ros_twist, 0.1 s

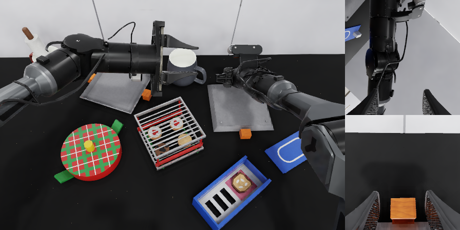R 563 -222 34, 75 3 -66, 4 -100 0, 44. L 414 -70 235, 20 -95 -23, 68 -4 74, 44. Camera 16 -37 628, 56 0 -83, 1 -100 0

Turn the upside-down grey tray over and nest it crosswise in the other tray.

right_twist: {linear: {x: 0.010, y: -0.001, z: -0.009}, angular: {x: 0.00, y: 0.00, z: 0.00}}
right_gripper: {position: 0.045}
left_twist: {linear: {x: 0.000, y: 0.000, z: 0.000}, angular: {x: 0.00, y: 0.00, z: 0.00}}
left_gripper: {position: 0.044}
